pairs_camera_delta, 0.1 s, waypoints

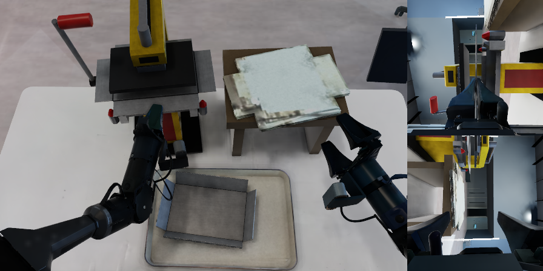R 259 -2 683, -43 -78 46, -2 -50 -87, 99. L -101 -52 754, 16 -87 47, 2 48 88, 2. Camera 878, -3 -49 -87

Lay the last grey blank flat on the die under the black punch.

R: position x=+0 y=+0 z=+0 rotation rx=+0.1 ry=+0.1 rz=-0.4 | L: position x=+0 y=+0 z=+0 rotation rx=+0.7 ry=+0.2 rz=+0.6 grip=-2
